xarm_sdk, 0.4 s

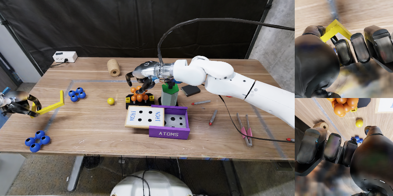R 523 89 165, 7 38 -92, -73 -61 -30, 30, tips -22 -141 240, -21 -183 242, -3 -138 146, 20 -138 142, 36 -148 131. L 438 502 101, -2 -33 -94, 87 45 -17, 16, tips -27 154 226, -28 178 227, -6 148 137, 11 154 131, 27 162 117. Camera 30 23 631, 68 1 -73, 1 -100 -1
right.set_servo_cartesian([523.5, 88.7, 165.3, -161.8, 13.4, -45.5])
right.set_gripper_position(268)
right.move_thumb(-22.0, -140.6, 240.5)
right.move_index(-21.1, -183.3, 241.8)
right.move_middle(-3.1, -138.5, 145.9)
right.move_ring(20.1, -137.6, 141.8)
right.move_little(36.1, -147.8, 130.5)
left.set_servo_cartesian([438.2, 502.3, 101.0, -169.6, 16.3, 120.4])
left.set_gripper_position(138)
left.move_thumb(-26.8, 154.2, 226.0)
left.move_index(-28.5, 178.1, 226.7)
left.move_middle(-6.1, 148.2, 136.8)
left.move_ring(10.7, 154.3, 130.6)
left.move_little(27.2, 162.1, 117.4)

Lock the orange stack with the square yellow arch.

right.set_servo_cartesian([490.3, 105.9, 171.3, -153.5, 10.6, -42.1])
right.set_gripper_position(256)
left.set_servo_cartesian([429.6, 450.8, 114.0, -165.1, 19.0, 121.3])
left.set_gripper_position(4)
left.move_thumb(-26.8, 154.1, 226.1)
left.move_index(-28.4, 178.0, 226.7)
left.move_middle(-6.0, 148.2, 136.8)
left.move_ring(10.7, 154.4, 130.5)
